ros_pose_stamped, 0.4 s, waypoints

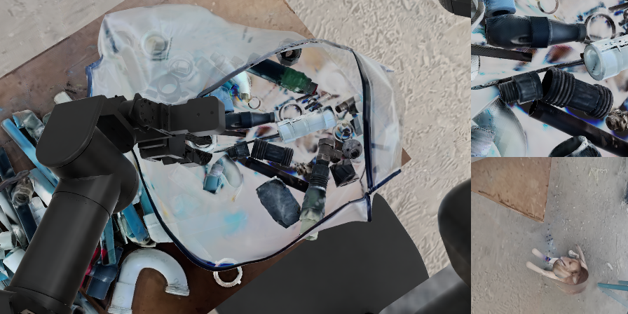R 366 -326 241, 78 24 -58, 28 -96 -2, 105. L 370 120 35, -21 -37 -90, -87 50 0, 18. Camera 164 182 970, 17 -11 -98, -54 -84 0
right_pose: {position: {x: 0.3658, y: -0.3257, z: 0.2411}, orientation: {x: -0.881, y: -0.121, z: -0.452, w: 0.075}}
right_gripper: {position: 0.1052}
left_pose: {position: {x: 0.3700, y: 0.1197, z: 0.0349}, orientation: {x: 0.487, y: -0.846, z: 0.109, w: 0.189}}
left_gripper: {position: 0.0177}

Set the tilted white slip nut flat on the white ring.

left_pose: {position: {x: 0.3732, y: 0.1180, z: 0.0264}, orientation: {x: 0.487, y: -0.846, z: 0.109, w: 0.190}}
left_gripper: {position: 0.0238}
